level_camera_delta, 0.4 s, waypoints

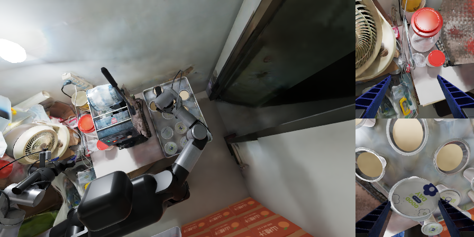R -66 1061 255, 0 100 0, 98 0 -22, 93. L -654 909 -47, -6 84 54, 100 1 9, 103. Camera 1217, 0 98 20, 100 0 0

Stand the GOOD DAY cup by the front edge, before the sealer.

R499485501501500500494
